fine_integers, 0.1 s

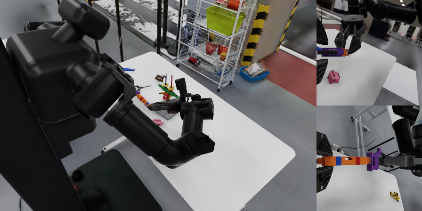R 318 -11 131, -42 82 -40, 89 28 -36, 16. L 296 117 169, 17 -94 -30, -42 21 -88, 25. Camera -163 -689 924, 45 57 -69, 79 -61 1
31832,-1054,13101,-13639,-14706,-4528,1574,29614,11654,16944,6810,-23516,17781,2503

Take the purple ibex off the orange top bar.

31804,-1057,13130,-13647,-14705,-4522,0,29788,10596,16666,6798,-23472,17831,2440
